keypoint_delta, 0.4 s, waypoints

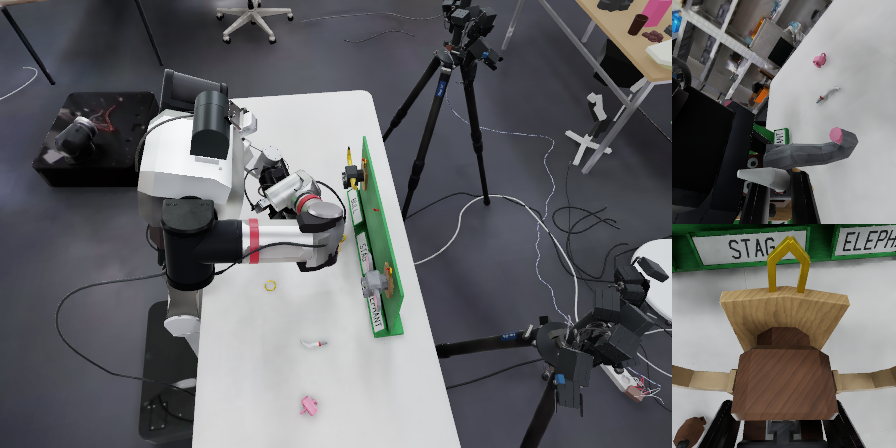R -77 1110 712, 22 97 -5, 4 -6 -100, 57. L -144 1086 750, 38 21 -90, -60 80 -7, 13. Camera 1285, 0 82 57, 100 0 0

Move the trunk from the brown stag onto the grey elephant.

R500500500502497459499502540 L480486508509490501493511499
